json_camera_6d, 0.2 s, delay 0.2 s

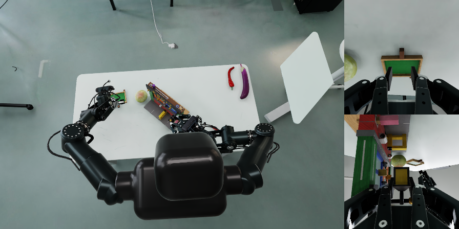R 1 25 1088, -65 -38 65, -66 72 -23, 31. L -344 -67 1212, -7 -6 100, -98 18 -6, 36. Camera 1214, -1 -31 -95
{"right": {"position": [0.001, 0.025, 1.088], "rotation": [0.381, 0.580, 0.720, -0.655, 0.719, -0.232], "gripper": 0.031}, "left": {"position": [-0.344, -0.067, 1.212], "rotation": [0.172, 0.982, 0.076, -0.983, 0.177, -0.058], "gripper": 0.036}}

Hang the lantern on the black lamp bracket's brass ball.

{"right": {"position": [0.002, 0.026, 1.089], "rotation": [0.379, 0.583, 0.718, -0.661, 0.714, -0.231], "gripper": 0.046}, "left": {"position": [-0.344, -0.067, 1.212], "rotation": [0.173, 0.982, 0.076, -0.982, 0.178, -0.057], "gripper": 0.036}}
